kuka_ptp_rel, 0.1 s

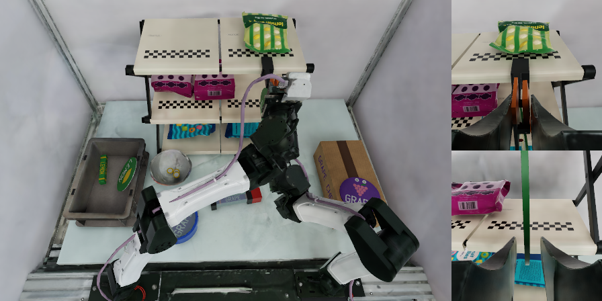R joints 37 86 37 73 27 -10, 388 -116 294, 92 13 37, 15 -99 -2, 26. L joints -65 123 127 26 -60 29, 376 -116 462, 97 -1 25, 0 -100 -3, 17. Camera -129 18 925, 56 -2 -83, -2 -100 1

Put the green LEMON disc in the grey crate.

R: PTP_REL {A1 -0.09, A2 -0.04, A3 0.03, A4 -0.15, A5 -0.09, A6 0.12}
R: GRIP(22.6)
L: GRIP(0.0)
